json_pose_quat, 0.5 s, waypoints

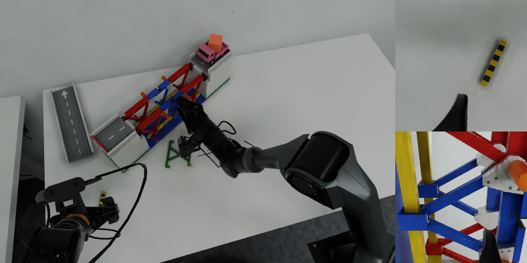R 473 1 109, 89 45 -2, 1 1 100, 43. L 253 265 105, 41 3 -91, 9 -100 1, 81. Camera 98 54 740, 41 -11 -90, -26 -97 0
{"right": {"position": [0.473, 0.001, 0.109], "rotation": [0.371, 0.373, 0.608, 0.595], "gripper": 0.043}, "left": {"position": [0.253, 0.265, 0.105], "rotation": [0.007, -0.976, -0.043, -0.213], "gripper": 0.081}}

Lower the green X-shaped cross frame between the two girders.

{"right": {"position": [0.454, -0.039, 0.122], "rotation": [0.354, 0.417, 0.602, 0.582], "gripper": 0.044}, "left": {"position": [0.284, 0.182, 0.092], "rotation": [-0.012, -0.971, 0.034, -0.235], "gripper": 0.082}}
